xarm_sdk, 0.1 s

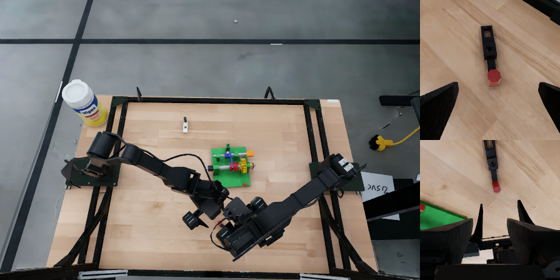R -202 -64 158, 18 32 -93, -66 74 12, 44. L -180 3 63, -47 -45 -76, -69 72 0, 78. Camera -290 17 1021, 41 1 -91, 1 -100 0
right.set_servo_cartesian([-202.1, -64.4, 158.1, 172.4, 20.1, -140.6])
right.set_gripper_position(469)
left.set_servo_cartesian([-180.0, 3.3, 62.8, 179.7, -40.5, -136.0])
left.set_gripper_position(828)

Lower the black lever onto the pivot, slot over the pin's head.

right.set_servo_cartesian([-228.3, -62.9, 100.5, 177.2, 21.9, -132.7])
right.set_gripper_position(475)
left.set_gripper_position(839)
